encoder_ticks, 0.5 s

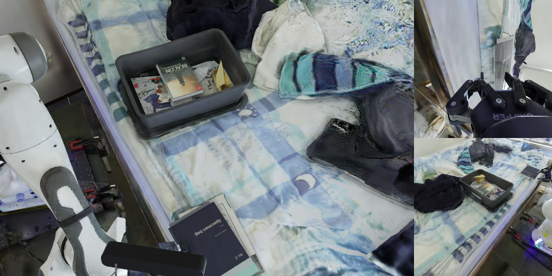R joints -39 11 -36 -138 89 117 -52, 301 -457 68, 85 -1 -52, 52 0 85, 55. Camera 252 -745 1173, 20 45 -87, 92 -40 0
1600,2171,1635,481,3056,3383,1456,55

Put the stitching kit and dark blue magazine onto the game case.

1620,2180,1659,496,3087,3407,1468,54
